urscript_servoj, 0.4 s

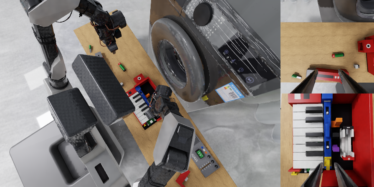R joints 42 123 -81 30 -15 -51, 300 -87 400, 1 1 -100, 100 0 1, 21. L joints -2 92 -58 32 0 2, 284 325 490, 1 0 -100, -6 -100 0, 40. Camera 186 -105 1167, 13 19 -97, 83 -56 0
servoj([0.7368, 2.1395, -1.4158, 0.5177, -0.2538, -0.8960]) # right
rq_move(196) # right
servoj([-0.0328, 1.6020, -1.0061, 0.5635, -0.0044, 0.0412]) # left
rq_move(140) # left

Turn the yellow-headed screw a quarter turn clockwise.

servoj([0.7331, 2.1462, -1.4099, 0.5067, -0.2530, -0.8985]) # right
rq_move(195) # right
rq_move(138) # left
